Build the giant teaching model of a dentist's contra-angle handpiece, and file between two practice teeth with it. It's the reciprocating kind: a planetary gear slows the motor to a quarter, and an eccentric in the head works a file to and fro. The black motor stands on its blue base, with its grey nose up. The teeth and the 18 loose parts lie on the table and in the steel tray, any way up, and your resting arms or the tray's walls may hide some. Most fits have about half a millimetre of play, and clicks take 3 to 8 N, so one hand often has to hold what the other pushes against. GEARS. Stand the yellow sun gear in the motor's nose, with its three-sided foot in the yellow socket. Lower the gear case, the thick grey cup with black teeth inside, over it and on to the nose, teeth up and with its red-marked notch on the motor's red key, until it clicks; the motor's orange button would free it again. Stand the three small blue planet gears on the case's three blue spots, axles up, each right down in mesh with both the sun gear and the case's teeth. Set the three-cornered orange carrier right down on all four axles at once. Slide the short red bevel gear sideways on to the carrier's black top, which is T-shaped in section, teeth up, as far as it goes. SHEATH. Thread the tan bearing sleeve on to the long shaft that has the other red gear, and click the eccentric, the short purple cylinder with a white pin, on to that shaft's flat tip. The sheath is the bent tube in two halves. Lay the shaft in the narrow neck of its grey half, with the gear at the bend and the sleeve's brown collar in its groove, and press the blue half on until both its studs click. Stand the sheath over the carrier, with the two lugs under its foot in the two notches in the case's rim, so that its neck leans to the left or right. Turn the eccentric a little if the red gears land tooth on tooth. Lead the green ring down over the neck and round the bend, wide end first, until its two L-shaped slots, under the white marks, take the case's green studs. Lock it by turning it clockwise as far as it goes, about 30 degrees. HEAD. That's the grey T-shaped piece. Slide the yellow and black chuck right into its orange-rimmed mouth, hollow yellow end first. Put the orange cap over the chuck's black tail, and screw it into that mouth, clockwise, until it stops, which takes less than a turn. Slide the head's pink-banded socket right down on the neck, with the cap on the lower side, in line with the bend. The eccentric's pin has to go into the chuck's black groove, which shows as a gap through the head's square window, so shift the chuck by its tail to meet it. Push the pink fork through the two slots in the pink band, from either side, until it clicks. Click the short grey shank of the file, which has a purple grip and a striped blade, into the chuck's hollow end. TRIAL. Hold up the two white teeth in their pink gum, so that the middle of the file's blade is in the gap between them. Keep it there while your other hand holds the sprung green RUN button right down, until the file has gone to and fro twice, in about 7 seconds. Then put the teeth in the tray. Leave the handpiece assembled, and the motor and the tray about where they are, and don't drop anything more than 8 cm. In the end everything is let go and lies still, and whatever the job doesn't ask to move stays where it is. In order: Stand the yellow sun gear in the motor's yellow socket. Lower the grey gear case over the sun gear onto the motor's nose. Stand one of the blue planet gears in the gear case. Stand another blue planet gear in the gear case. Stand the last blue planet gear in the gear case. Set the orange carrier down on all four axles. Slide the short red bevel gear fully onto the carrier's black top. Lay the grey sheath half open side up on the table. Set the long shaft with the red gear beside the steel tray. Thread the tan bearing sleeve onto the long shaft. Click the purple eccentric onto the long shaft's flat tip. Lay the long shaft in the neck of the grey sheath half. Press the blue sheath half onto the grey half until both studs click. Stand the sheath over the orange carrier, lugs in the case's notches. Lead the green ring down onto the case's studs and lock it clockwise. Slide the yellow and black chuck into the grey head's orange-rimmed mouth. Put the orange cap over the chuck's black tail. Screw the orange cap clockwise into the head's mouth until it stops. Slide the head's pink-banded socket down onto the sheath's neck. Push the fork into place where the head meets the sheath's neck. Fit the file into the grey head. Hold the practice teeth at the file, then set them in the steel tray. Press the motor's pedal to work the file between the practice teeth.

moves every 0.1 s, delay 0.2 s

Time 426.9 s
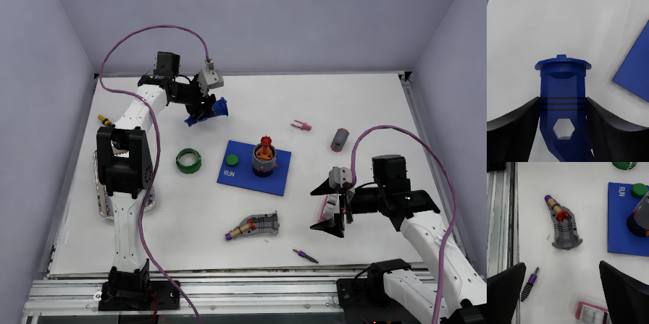C560 R542705333407536508508500600085 L478718420575558533534509406051

L518464464508500496490
L518465464508500496490
L518469463508501496490
L518473463507501496490
